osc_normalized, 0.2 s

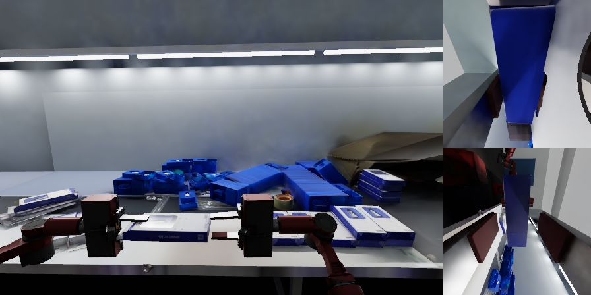R 580 15 159, 0 100 0, 0 0 100, 48. L 594 208 159, 1 -100 0, 0 0 -100, 28. Base. Camera 70 0 462, 98 -1 -18, -1 -100 -1

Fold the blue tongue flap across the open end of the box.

[-0.001, -0.013, -0.003, 0.000, 0.000, 0.000, -0.05, 0.000, 0.000, 0.000, 0.000, 0.000, 0.000, 0.47, 0.000, 0.000, 0.000]
